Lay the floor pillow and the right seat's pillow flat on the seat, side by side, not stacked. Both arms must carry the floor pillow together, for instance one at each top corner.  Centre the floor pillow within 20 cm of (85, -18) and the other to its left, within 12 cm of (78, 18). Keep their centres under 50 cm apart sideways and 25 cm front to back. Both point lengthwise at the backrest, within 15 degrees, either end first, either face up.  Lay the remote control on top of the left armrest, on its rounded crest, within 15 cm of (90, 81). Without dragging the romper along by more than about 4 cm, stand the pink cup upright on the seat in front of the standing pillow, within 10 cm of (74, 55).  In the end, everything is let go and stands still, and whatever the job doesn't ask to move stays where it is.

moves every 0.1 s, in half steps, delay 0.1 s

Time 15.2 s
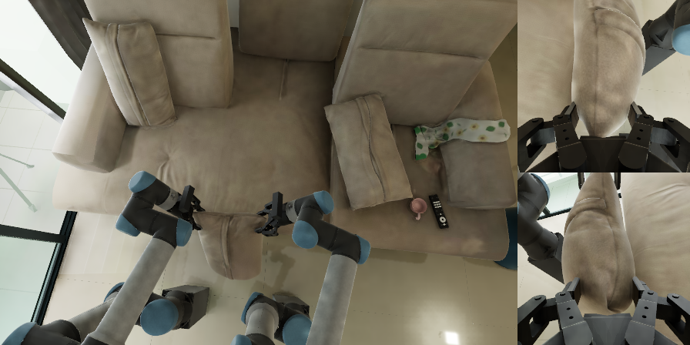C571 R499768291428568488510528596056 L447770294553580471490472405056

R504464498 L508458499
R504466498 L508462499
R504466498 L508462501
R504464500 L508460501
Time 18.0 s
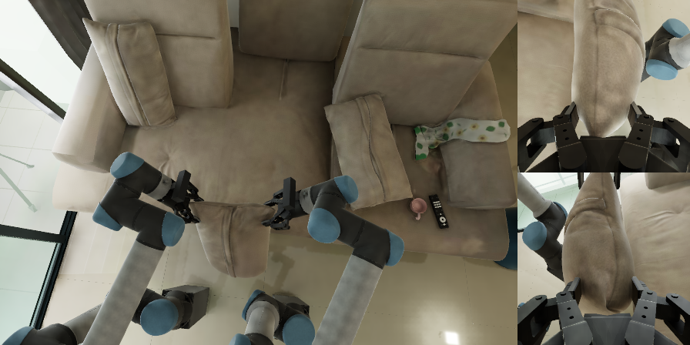C571 R505729292428569489510525596054 L453731295553581474491475404055

R506466501 L510460501
R506468501 L510464501
R506468501 L510464501
R506466501 L510464501
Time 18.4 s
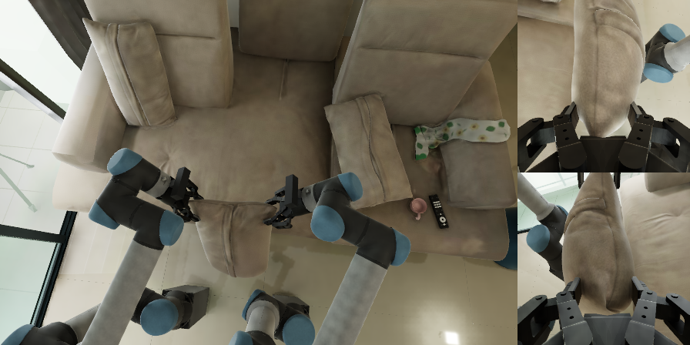C571 R507723292428569489510525596054 L454725295553581474491475404055

R506466501 L510462501
R506468501502500500490 L510464501
R506468501 L510464501
R506466501 L510464501
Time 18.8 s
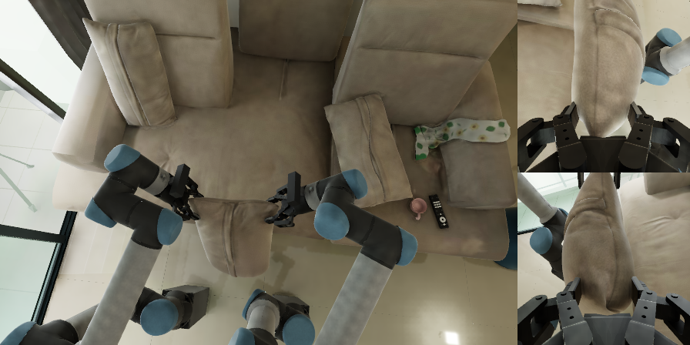C571 R508718293428569490510525596054 L455720295553581474491475404055

R506464503 L510462501
R506468503 L510464501
R506468501 L510464501
R506468501 L510464501
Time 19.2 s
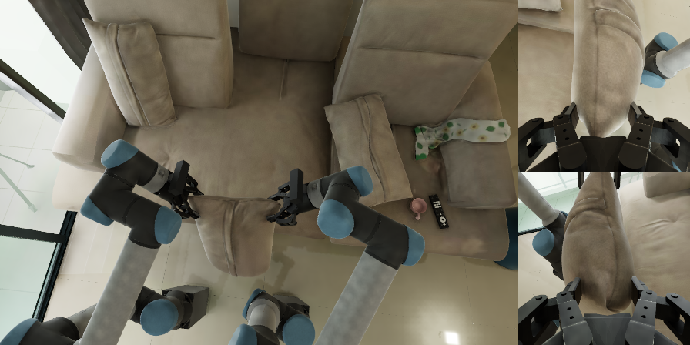C571 R509712293428569490510524596054 L456714296553581474491475404055

R506466501 L512462501
R506468501 L510466501
R506468501 L510466499
R506466501 L510464499502500498490
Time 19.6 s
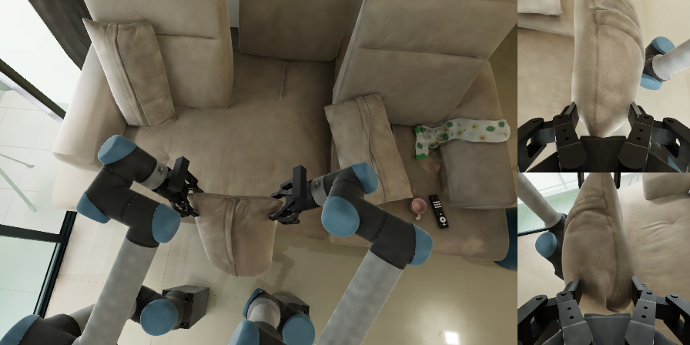C571 R510707293428569490510524596054 L457709296553581474491475404055

R506464501 L510462501
R506468501 L510464501
R504480500 L508476501
R502492498 L506488499
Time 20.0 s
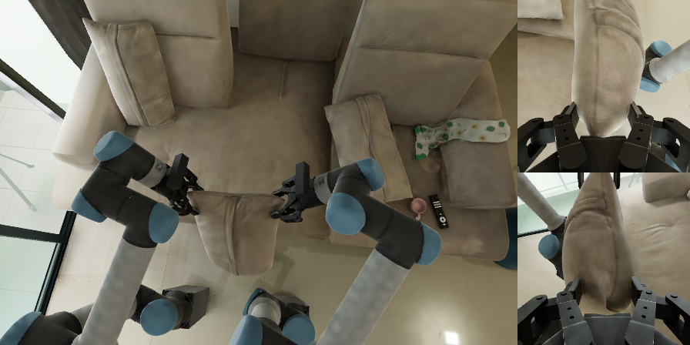C571 R511701294428569490510524597054 L458703296553581474491475403055

L504496498
L504496498
L504496498
L504496498
L504496498
L504496498
L504496498
L504496498
L504496498
L504496498
L502496498
R505498509516500500490 L509498511517500496490
R510498519532500498490 L516500522533500496490
R513500526545500497490 L519500528545502495490
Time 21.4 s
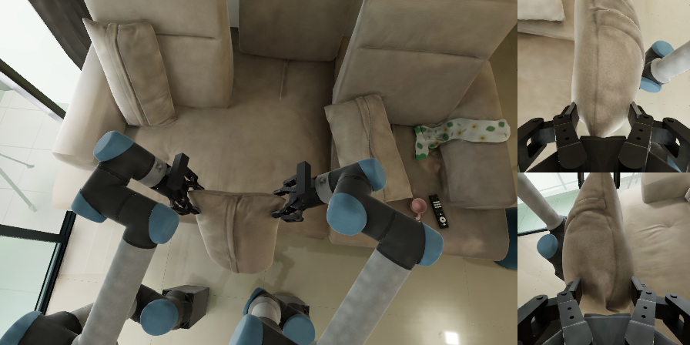C571 R512701295428570496510516598053 L460703298554582481491484402055

R513498524543500495490 L519500526543502495490
R513500524543500497490 L519502526543502495490
R513500524543500497490 L519502526543500493490
R514506522541500496490 L519506524541500494490
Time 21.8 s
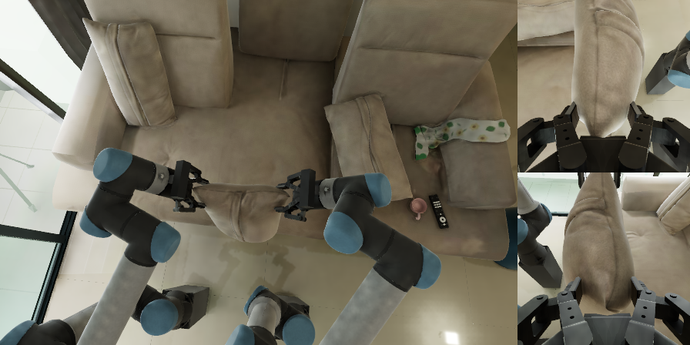C571 R515702300430571513510492599053 L462704303556583501490508401055

R514508522539500496490 L520510522539500494490
R510508515528500497490 L516510516528502497490
R509510513526500499490 L515510514527502497490
R509514513524500499490 L515512514525502497490
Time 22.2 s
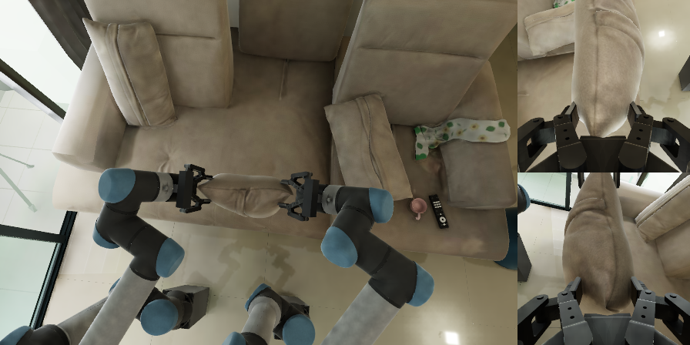C571 R518704304432567529509469595052 L465706308558579520491531405055

R510518515528500497490 L516518516529500495490
R510518515527500497490 L516518516527502495490
R511520513527500497490 L517520514527502497490
R511522511524500499490 L517520512525502497490
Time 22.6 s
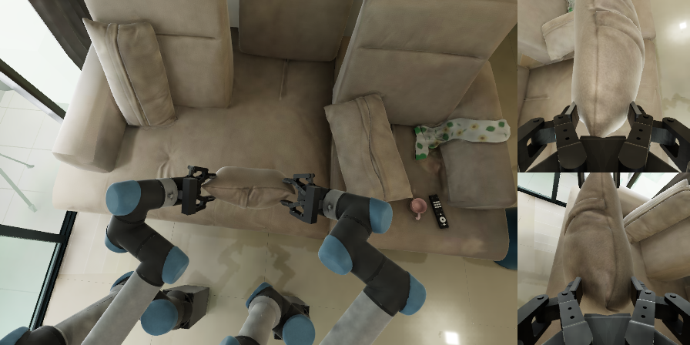C571 R520707306433563539509455589052 L467710311559574531491544411055

R509518509520500498490 L515516510521500496490
R509518511520500498490 L515516510521502496490
R509518511520500498490 L515518512521502496490
R511522511522500498490 L517520512523502496490
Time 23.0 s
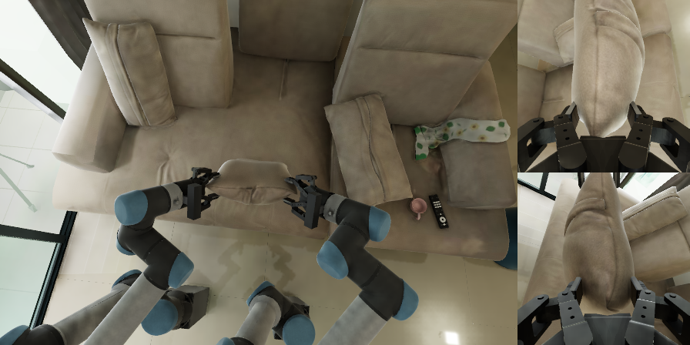C571 R522712309434558548508442581052 L470715314560568542492557419054

R509520511520500498490 L515518510521502496490
R509522511520500498490 L515518510520502498490
R509522511520500498490 L515520510523502496490
R511522511522500498490 L517522510523502496490
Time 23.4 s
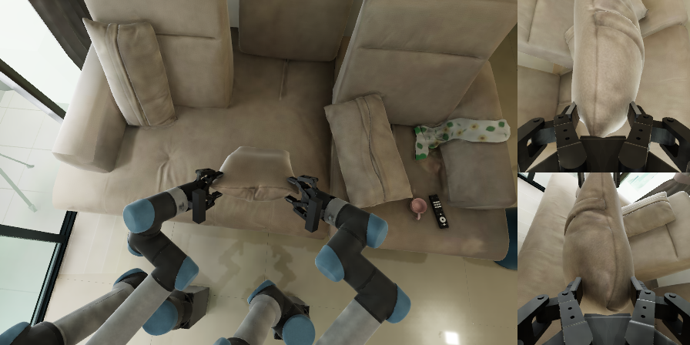C571 R524717311435552555507432573052 L472719317561562550493567426054

R509520509520500498490 L517520510521502496490
R509520509520500498490 L517520510518502498490
R511522509518500498490 L517522510518500498490
R511524509520500498490 L517524508520502498490
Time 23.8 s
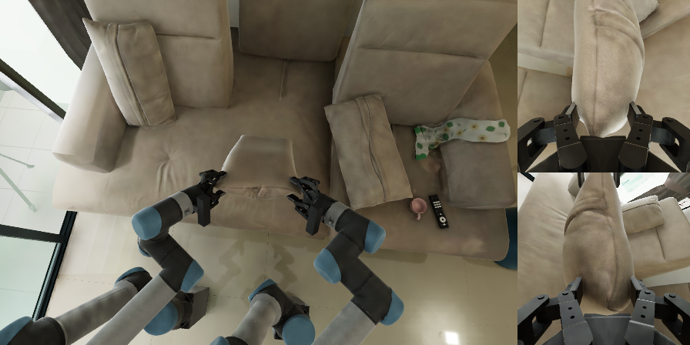C571 R526720313435547560507425565052 L474723319562555557493575434054

R509522507518500498490 L517522508518502498490
R510522505516500498490 L515524508518502498490
R510524505516500498490 L517526506516502498490
R511526505516500500490 L517526506516502498490
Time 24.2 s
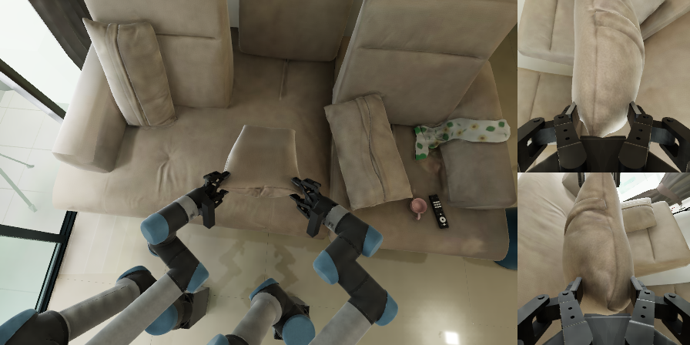C571 R529725315436541565506418557051 L476728321562548562494582443054

R510524505516500500490 L517524506514502498490
R510524505514500500490 L518524504514502498490
R510526503514500498490 L518526504514502498490
R512528503514500498490 L518526502514502498490
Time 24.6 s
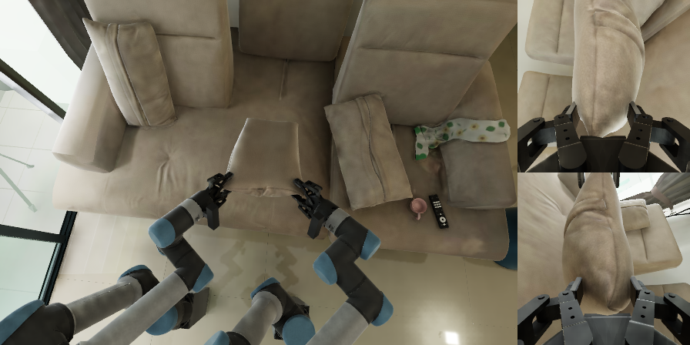C571 R531730316436535569505413549051 L478733322562541566495587451054

R512526503514500500490 L518524502512502497490
R510526503512500499490 L518524502512502497490
R510526503512500499490 L518524502514502498490
R512530503512500499490 L518526502514504498490
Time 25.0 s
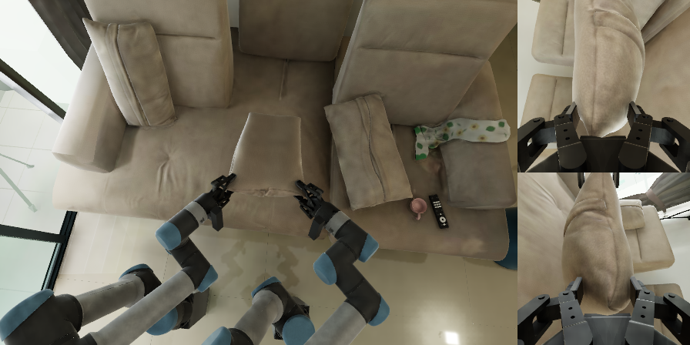C571 R533735316437529572504409540051 L481738324563534570496591459054

R512528503512500499490 L518524502514504500490
R512528503512502499490 L520526502512504499490
R510528503512502499490 L518526502512502499490
R512530503514500500490 L518528500512502497490
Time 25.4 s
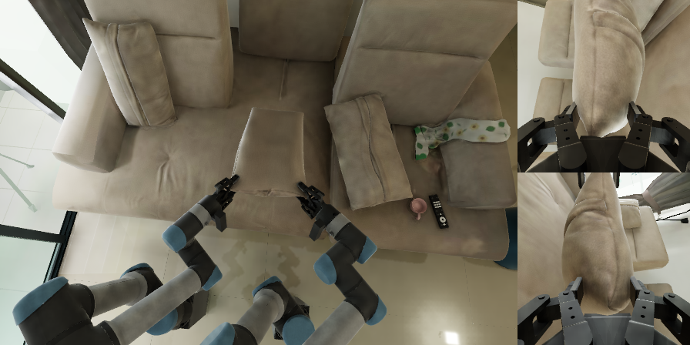C571 R535740317437524574504406534051 L483743324564529572496594466054

R510528503512500499490 L518526500512502497490
R512528501512500499490 L518526500512502497490
R510528501510500499490 L518526500512502499490
R512530501512500499490 L520526498512504499490
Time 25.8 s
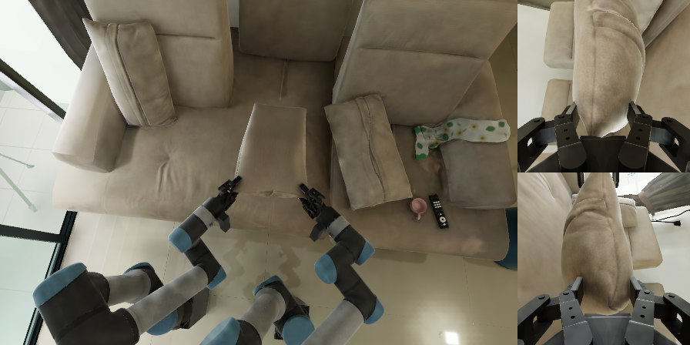C571 R537745317438519576503404527050 L485748325564522574497596473054

R510528501510500499490 L518526500512502499490
R510530499510500499490 L518528498510502499490
R510530499510500499490 L518528498510502499490
R510532499510500499490 L519528496510504499490
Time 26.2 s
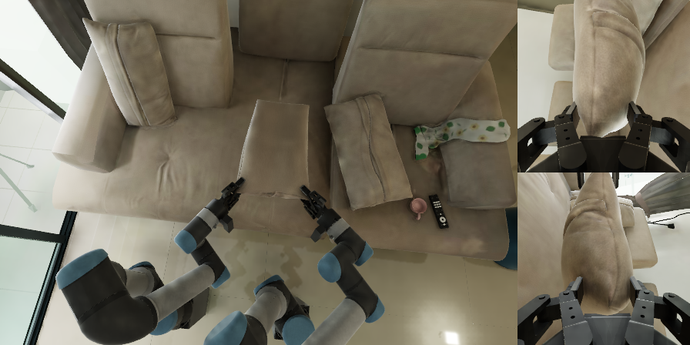C571 R540751318438514577502402519050 L488754326564517575498598480053

R510528499510500499490 L519526496510504499490
R510528499508500499490 L519526496510502499490
R510528499508500499490 L519528496510502499490
R510532499508500499490 L519530496510502499490
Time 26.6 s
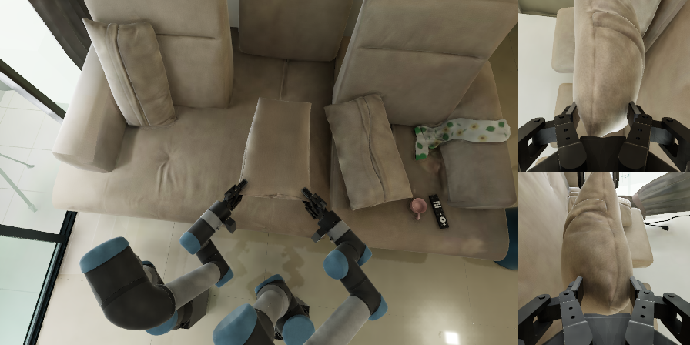C571 R542755317438510578502401514050 L489758326564512575498599486053

R508530497508500499490 L517528494510504499490
R510528497508500499490 L519526494508502499490
R510528497508500499490 L519526494508502499490
R510530497510500499490 L521528496508502499490
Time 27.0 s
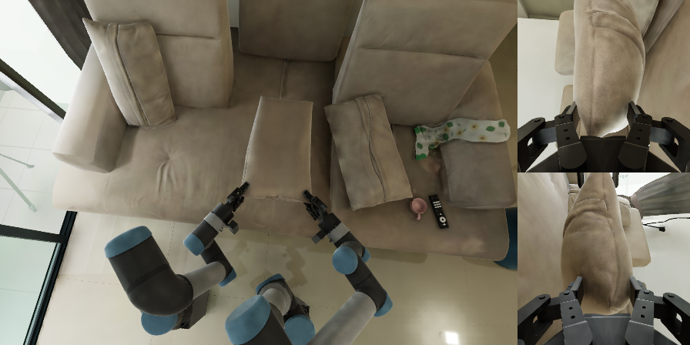C571 R544761317438506579501400509050 L491763326565508576499600491053

R508528497508500499490 L519526496510504499490
R510526497508500497490 L519526496510504499490
R510528497508500499490 L519526494510502499490
R511530495508498499490 L521528494508502499490
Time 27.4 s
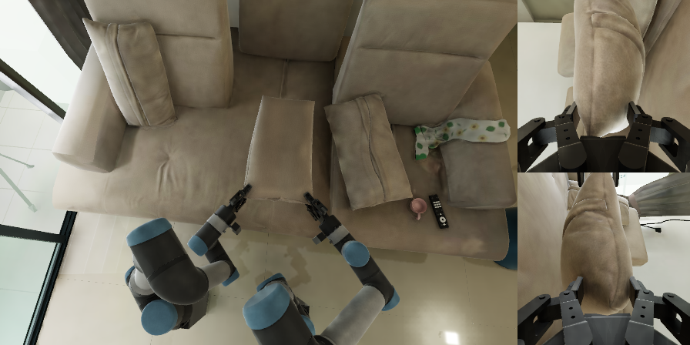C571 R546766317439502579500400503050 L493769325565503576499600497053

R509528495508498499490 L519526496508502499490
R509528495508498499490 L519526496508502497490
R508528497508500499490 L519526496510502497490
R509528495508498499490 L519528494510502499490
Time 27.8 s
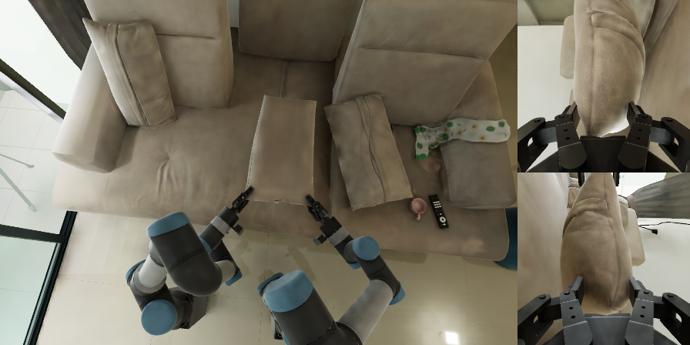C571 R548772316439498579499400497049 L496775325565498576500600502053

R507526495508498499490 L517524496508502499490
R507528495508498501490 L517526496508502499490
R506528497508498501490 L517526496508502499490
R507530495508498501490 L517528494508502499490
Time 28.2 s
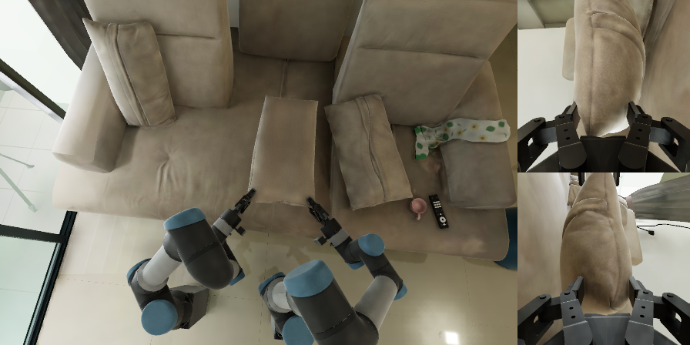C571 R550778316439495579499400492049 L497780325565494576500600507053

R505526494508498499490 L517526494508502499490
R505526494506498499490 L517526496508502497490
R505526494506498501490 L517526496508502499490
R505530494506498501490 L517528494508502499490
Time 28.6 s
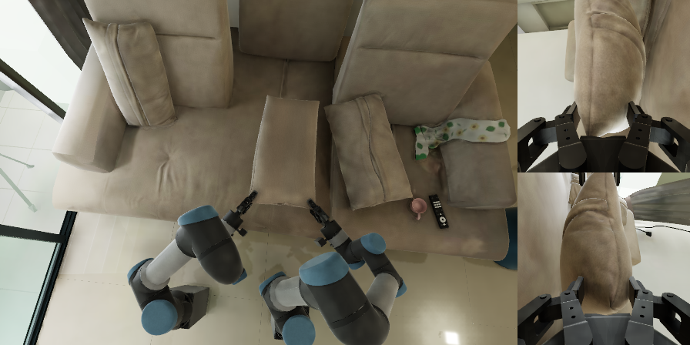C571 R551782316439492579498401489048 L499784324565491575501599511053

R503528494508498501490 L515526494508502499490
R503528494508498499490 L513528493506502499490
R501528494506498501490 L513528493506502499490
R501530494506498501490 L515530494506502499490
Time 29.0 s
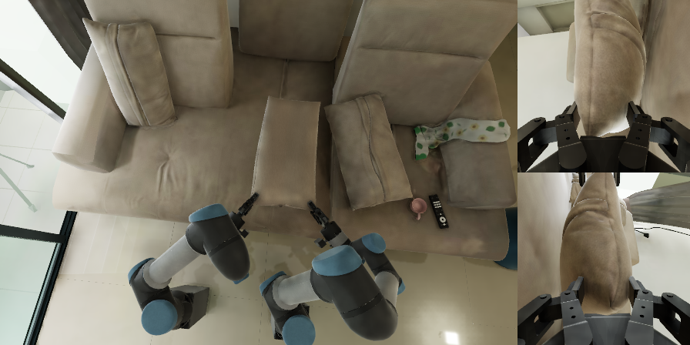C571 R553788315439489579497401485048 L500790324565488575501599515052

R500528496 L513528495506502499490
R500528496506498501490 L513528495
R498528496 L513528495504504498490
R500530496 L513530493504504498490
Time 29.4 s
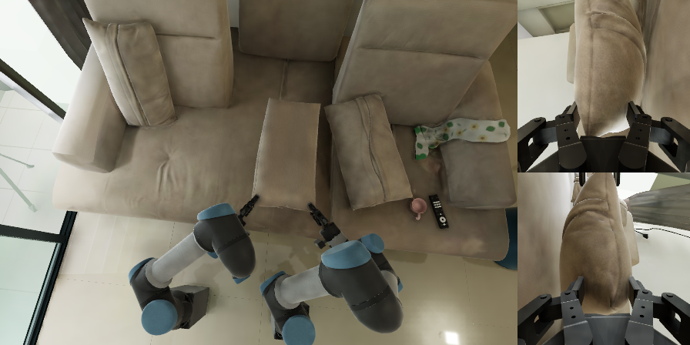C571 R554794315439487578497402482048 L501796324565486575502598518052

R498528496504498500490 L513528493506502499490
R498528496 L511528493
R496528496 L511528495
R496530496 L509530495
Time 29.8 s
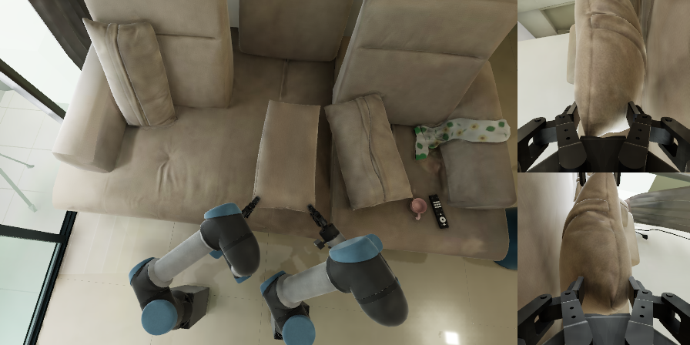C571 R554799314439486578497402480048 L501801323565484574502598520052

R496528496 L509528495
R496522496 L509522495
R496516498 L508516497
R494510497 L508510497
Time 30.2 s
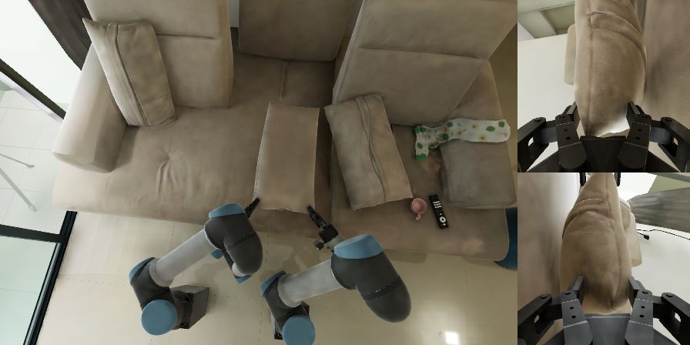C571 R554804314439486578496402480048 L502806323565484574502598520052

R494508497 L508508497
R494504497502498502537 L506502497502502500533
R494500497502498502537 L508500497502504500533
R494498497502498502537 L508498497502504500533
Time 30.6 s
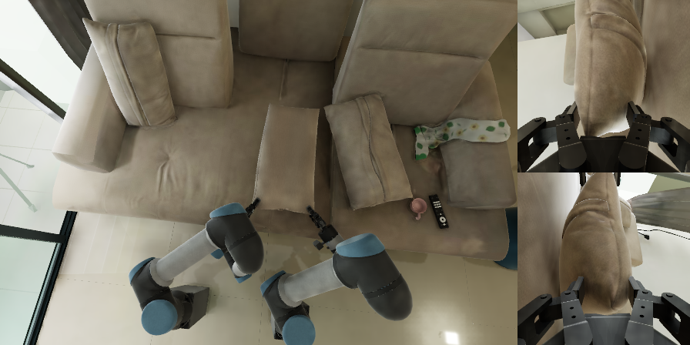C571 R554806314439486578497402480052 L502808323565484574502598520055

R494498497500498502530 L506498497500502498527
R496498498500498500517 L502498498500500498515
R498498498500500500505
hold
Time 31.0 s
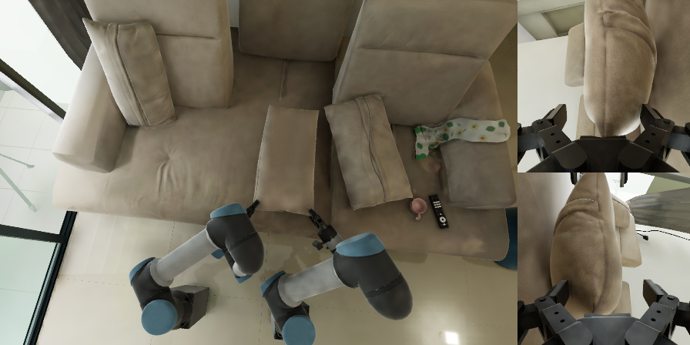C571 R554806314438485577497402480085 L503807323566483573503598520085

hold
hold
hold
hold
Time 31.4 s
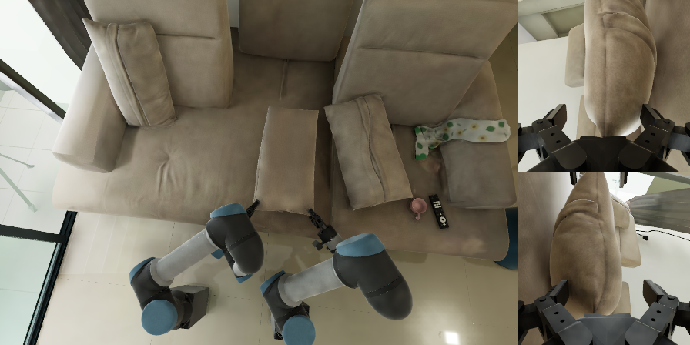C571 R554806314439485578498402479085 L503807323566483573503598520085

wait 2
R509500491 L491500493
R516498482 L482498484
R521496474 L477498475
R516496482 L484498480
R516498482 L484500478
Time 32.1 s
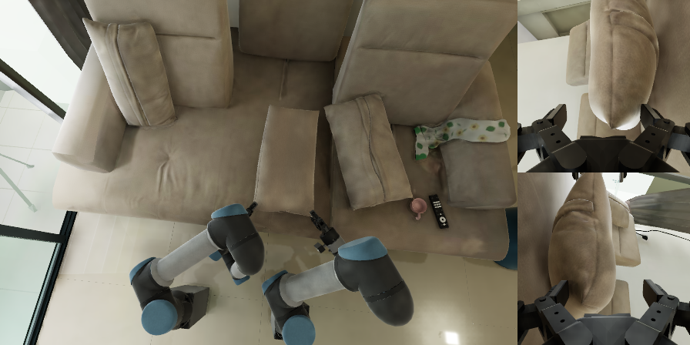C571 R556805311439485578497402479085 L500807320566483573503598520085

R516498480 L484500478
R521496472 L479498472
R516496480 L486498478
R516492482 L486494480
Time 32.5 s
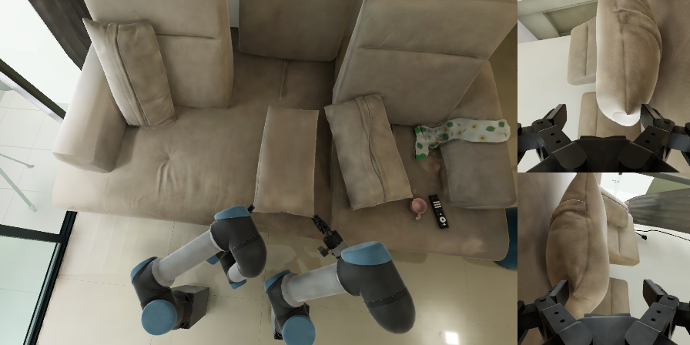C571 R559805307439485578497402479085 L497806316566482573503598520085

R514488481 L486490480
R517484478 L482484478
R514478481 L486476480
R512474485 L490470485
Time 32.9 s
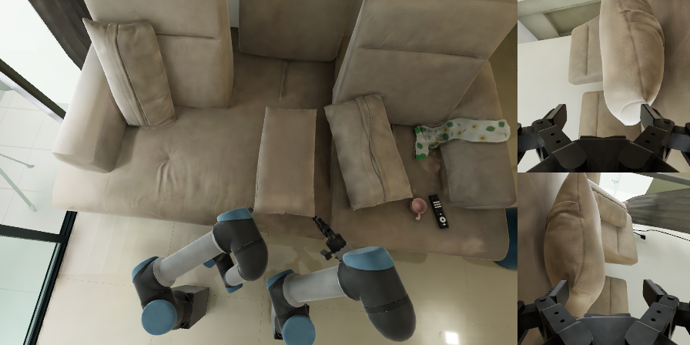C571 R562802303439485578497402479085 L493804313566483574503598520085

R509470487 L493466487
R505476490 L495474489
R505476492 L495474489
R507474491 L493472489
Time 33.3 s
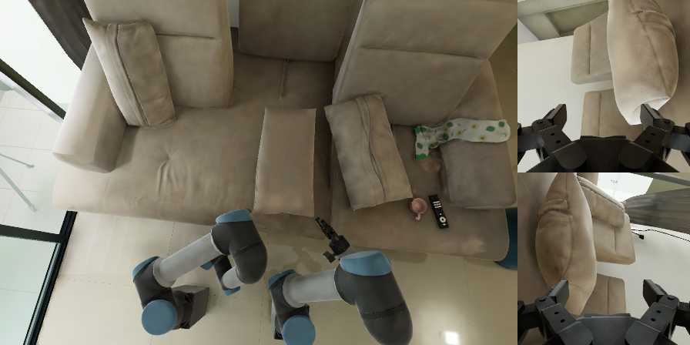C571 R564798301439485578497402479085 L492800311566483574503598520085

R509470489 L493464487
R507476491 L495472489
R502488496 L499482494
R500496498 L500492496
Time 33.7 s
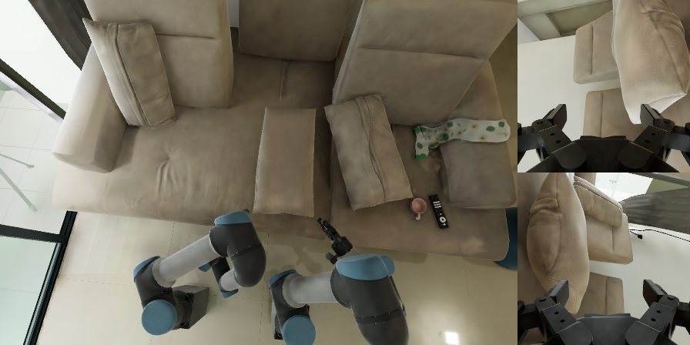C571 R565794300439485578497402479085 L491796310566483574503598520085

L502494498
L500496498
L500496498
L500496498
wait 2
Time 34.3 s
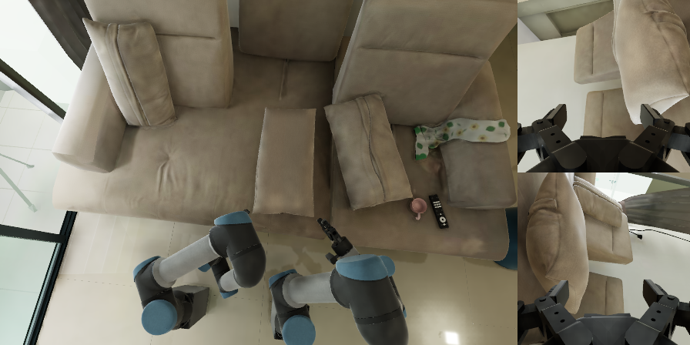C571 R565794300439485578497402479085 L491795310566483573503598520085

hold
L498498504
L490492519500496502500
L478486540500490502500
L461476564498484502500
L443466582496478502500
L421456600496474504500
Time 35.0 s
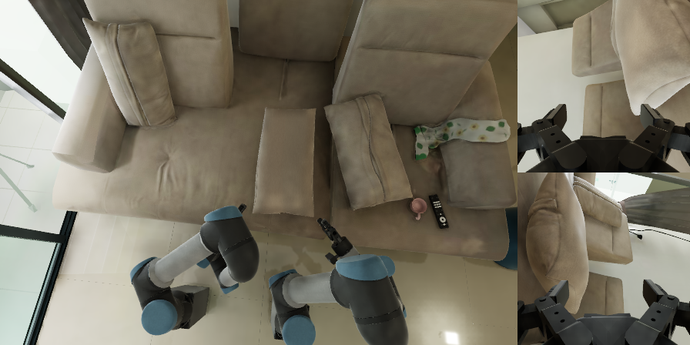C571 R565794300439485578497402479085 L486793317561484578500598519085

L399448612496470504500
L372438621494468503500
L346428622492464501500
L318420619492460501500
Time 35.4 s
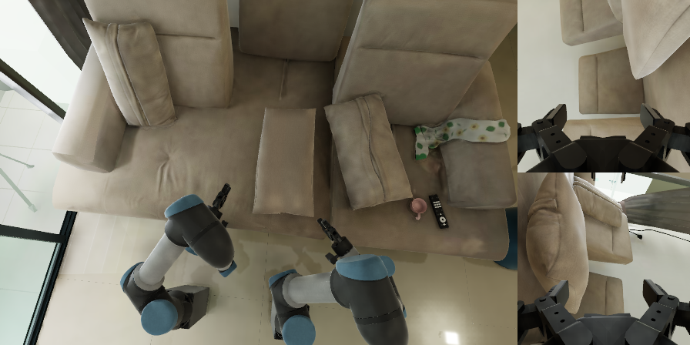C571 R565794300439485578497402479085 L467783337546489588494599515085

L291414606492458501500
L267406589492458499500
L245400565490456499500
L232396537490454497500
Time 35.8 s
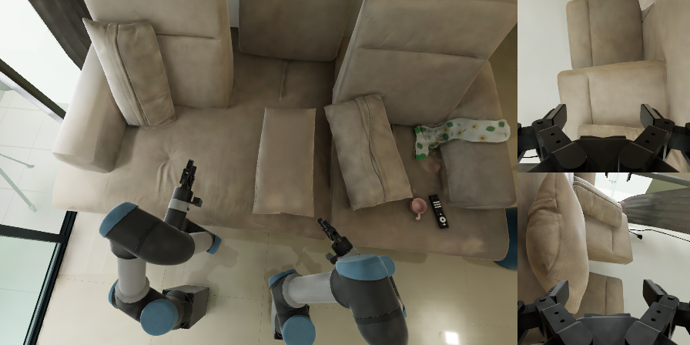C571 R565794300439485578497402479085 L423765357518496598491599506085

L222392504488454497500
L223392472490456495500
L231392440491456493500
L244396412493456493500
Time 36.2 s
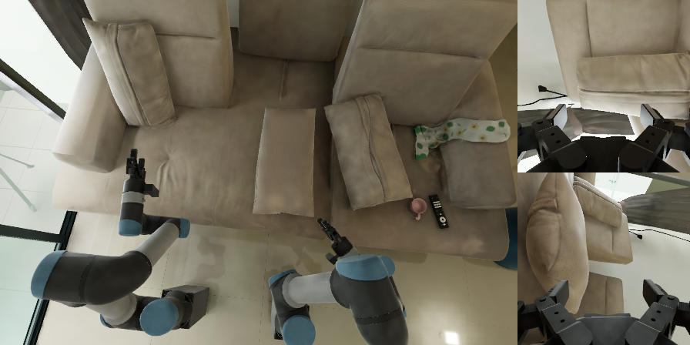C571 R565794300439485578497402479085 L373747354490503599493600496085

L263400385493458491500
L291406368493462491500
L320414358493464491500
L349422357495466491500
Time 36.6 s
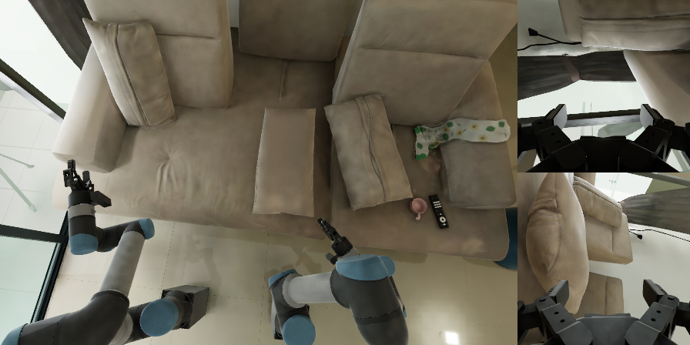C571 R565794300439485578497402479085 L338732335468509594499600490085

L376434362497470494500
L403442375499474494500
L429454396498480496500
L452466422498484496500
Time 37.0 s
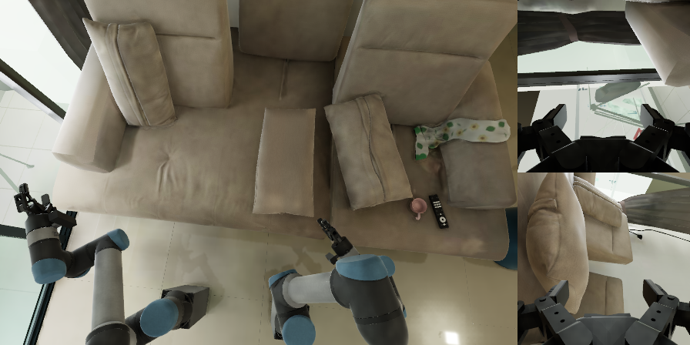C571 R565794300439485578497402479085 L316721311452513587505599488085

L471478453500490498500
L486488478
L495494493
L498496500
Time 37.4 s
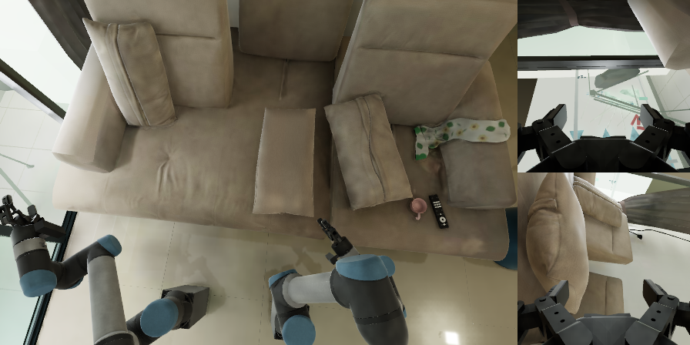C571 R565794300439485578497402479085 L311717302447514584507599488085

L498496500
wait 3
R504500504500502500500
R511502513496510502500
R523506525490520501500
R538510534486532502500
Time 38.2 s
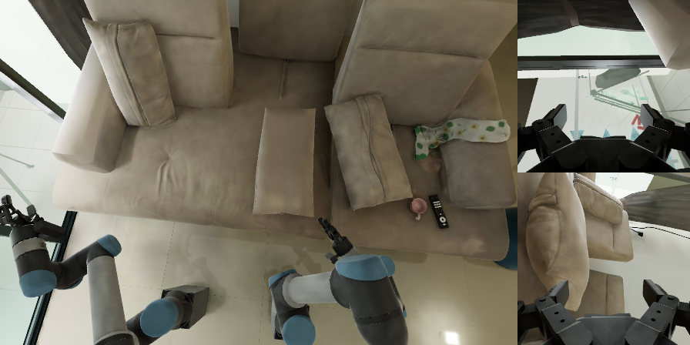C571 R567794302443487581497402482085 L311717302447513584507599489085

R554514538482542502500
R566518537479550504500
R575524530475554503500
R584528519475558505500
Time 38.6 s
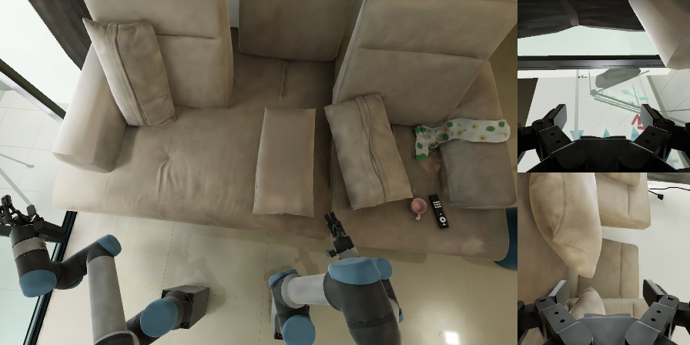C571 R578797308469497595496400496085 L311717302447513584507599489085

R588530506475560505500
R589532492475560505500
R587534479475558505500
R580532469477556506500
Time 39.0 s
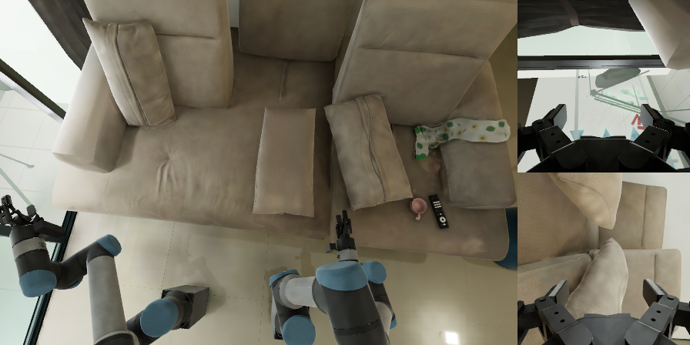C571 R592802308502511599500401511085 L311717302447513584507599489085

R568528463481550504500
R555524462486540502500
R540518466490530503500
R525512477494518501500
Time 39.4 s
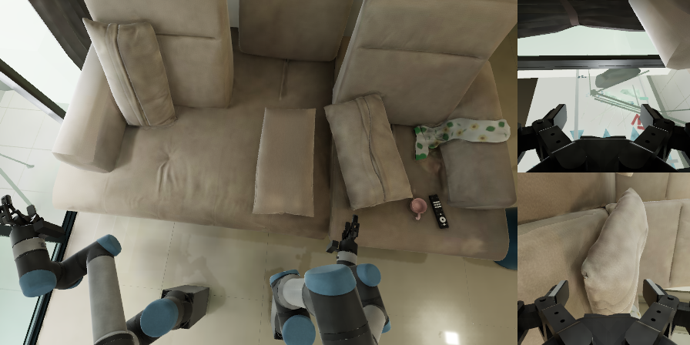C571 R605807301532523592507403521085 L311717302447513584507599489085

R509506489496510502500
R502502498
hold
hold
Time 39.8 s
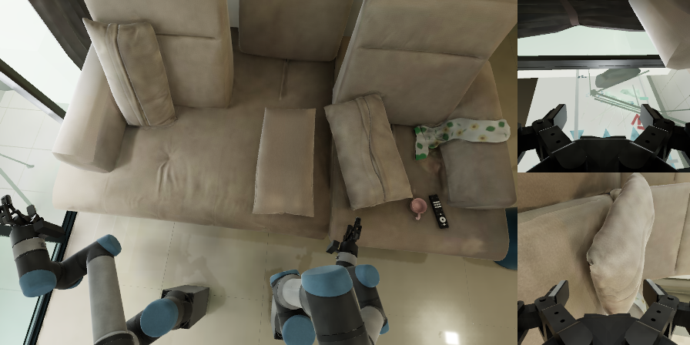C571 R606808300536525590509403523085 L311717302447513584507599489085

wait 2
R505504511
R510506521500496500500
R515508530
R513506530
